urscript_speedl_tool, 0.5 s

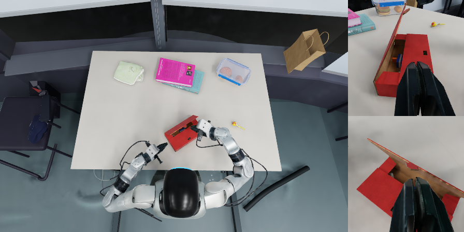R 103 907 255, -81 49 33, 39 3 92, 0. L -31 944 176, 78 19 60, 61 -1 -79, 0. Camera 1079, 1 94 33, 100 -1 0

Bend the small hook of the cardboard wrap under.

speedl(in_tool([0.005, 0.001, 0.012, 0.00, 0.00, 0.00]), a=5) # right
rq_move(255) # right
speedl(in_tool([0.000, -0.001, 0.000, 0.00, 0.00, 0.00]), a=5) # left
rq_move(255) # left
